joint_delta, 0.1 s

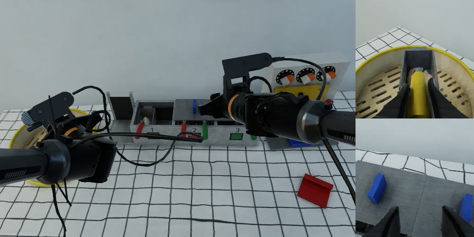R joints 32 108 -74 -71 18 83, 478 -70 149, 81 16 -57, 20 -98 1, 33. L joints -26 100 -51 -89 -63 46, 407 302 164, 70 63 -34, 67 -74 1, 13. Camera 5 20 564, 71 3 -70, -1 -100 -5

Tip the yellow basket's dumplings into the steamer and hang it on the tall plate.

R500500500500500500499 L500507496499483505487
